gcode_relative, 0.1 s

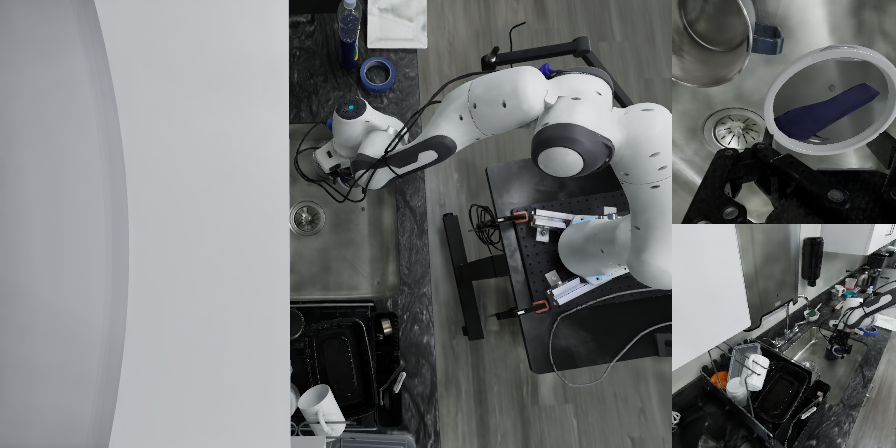R 593 -293 -16, 4 26 -96, -87 48 9, 85. Camera 667 31 1205, -1 -18 -98, -99 15 -1

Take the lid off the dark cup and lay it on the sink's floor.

G91 G1 X-4.8 Y3.0 Z-13.7 A-0.2 B0.7 C2.1 S45.3
